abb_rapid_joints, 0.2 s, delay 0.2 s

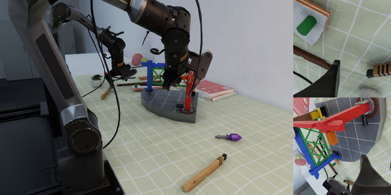R joints -8 74 -47 57 54 14, 302 -188 182, 43 59 -69, -64 -34 -69, 29. L joints -28 93 -50 32 60 26, 269 268 62, 15 44 -89, -94 -21 -27, 81. Camera -46 -676 337, 42 84 -34, 89 -45 0
T_ROB_R: MoveAbsJ [-8.4,74.0,-46.5,56.7,54.1,13.5], vmax, fine, tool0;
T_ROB_R: g_MoveTo 29.3;
T_ROB_L: MoveAbsJ [-28.0,93.3,-49.7,32.5,59.5,26.1], vmax, fine, tool0;
T_ROB_L: g_MoveTo 81.1;

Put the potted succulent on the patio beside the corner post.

T_ROB_R: g_MoveTo 30.1;
T_ROB_L: MoveAbsJ [-21.1,91.0,-41.9,41.4,61.8,33.0], vmax, fine, tool0;
T_ROB_L: g_MoveTo 82.1;
